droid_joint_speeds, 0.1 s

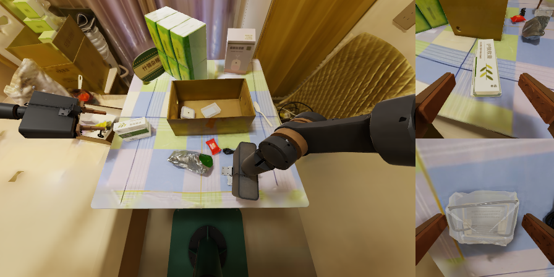R joints 80 112 111 103 -5 24 -48, 398 -104 47, 0 0 -100, 99 -13 0, 72. L joints -110 25 112 -115 -5 -40 -55, 582 386 136, 22 -78 -58, -96 -26 -2, 60. Base. Head 0 66. Camera 346 -2 495, 41 0 -91, 0 -100 0

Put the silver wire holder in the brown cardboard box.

[-0.02, 0.00, -0.01, 0.00, 0.00, -0.02, 0.00, 0.00, 0.00, 0.00, 0.00, 0.00, 0.00, 0.00, 0.00, 0.17, 0.000, 0.000, 0.00, 0.00, 0.00]
